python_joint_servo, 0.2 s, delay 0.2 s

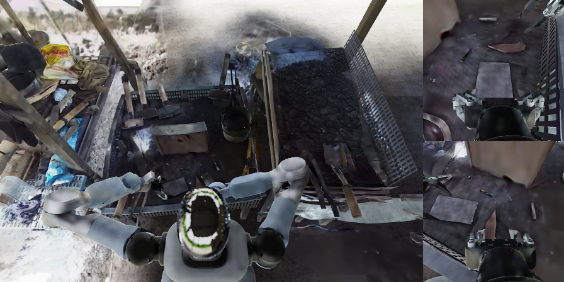R joints -155 -61 97 122 121 -10 65, 407 29 553, 49 24 -84, 51 -86 6, 60. L joints 136 20 -66 -104 -59 7 23, 405 229 491, 23 -54 -81, -91 -41 1, 103. Camera -143 -20 1816, 56 0 -83, 1 -100 0
right.servo_j([-2.710, -1.065, 1.701, 2.126, 2.105, -0.179, 1.126])
right.gripper.move(0.060)
left.servo_j([2.375, 0.354, -1.145, -1.808, -1.026, 0.121, 0.394])
left.gripper.move(0.103)

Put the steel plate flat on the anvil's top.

right.servo_j([-2.714, -1.172, 1.639, 2.042, 2.137, -0.110, 1.128])
